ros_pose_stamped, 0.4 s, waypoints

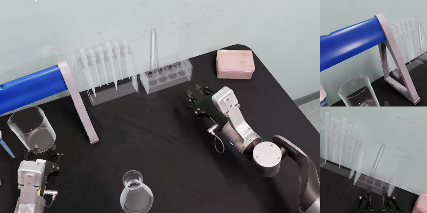R 617 -175 145, 96 27 -10, 28 -92 26, 21. L 594 239 109, 95 -25 -18, -29 -91 -28, 33. Camera 183 73 796, 53 -18 -83, -32 -95 0
right_pose: {position: {x: 0.6170, y: -0.1745, z: 0.1452}, orientation: {x: -0.713, y: -0.197, z: -0.672, w: 0.000}}
right_gripper: {position: 0.0212}
left_pose: {position: {x: 0.5943, y: 0.2388, z: 0.1088}, orientation: {x: -0.741, y: 0.207, z: -0.639, w: 0.010}}
left_gripper: {position: 0.0326}

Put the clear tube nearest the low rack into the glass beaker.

right_pose: {position: {x: 0.6993, y: -0.0498, z: 0.2266}, orientation: {x: -0.788, y: -0.049, z: -0.613, w: 0.030}}
right_gripper: {position: 0.0186}
left_pose: {position: {x: 0.6217, y: 0.2326, z: 0.1478}, orientation: {x: -0.851, y: 0.082, z: -0.518, w: -0.024}}
left_gripper: {position: 0.0317}
